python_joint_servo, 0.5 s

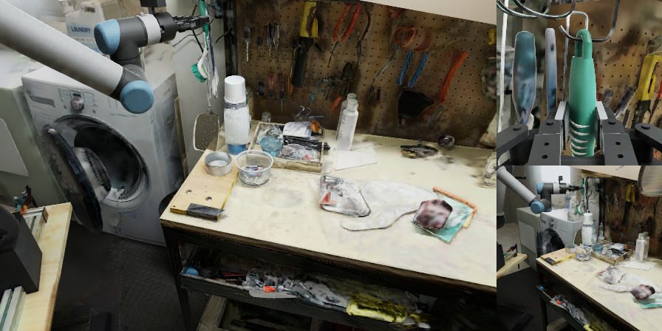R joints -179 -72 112 -219 -70 -7, 660 228 418, 94 35 -1, 35 -93 13, 19. Camera 391 -807 668, 30 75 -59, 93 -37 0
arm.servo_j([-3.127, -1.263, 1.957, -3.825, -1.225, -0.127])
arm.gripper.move(0.019)

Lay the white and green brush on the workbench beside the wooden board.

arm.servo_j([-3.111, -1.271, 1.955, -3.817, -1.242, -0.127])
arm.gripper.move(0.000)
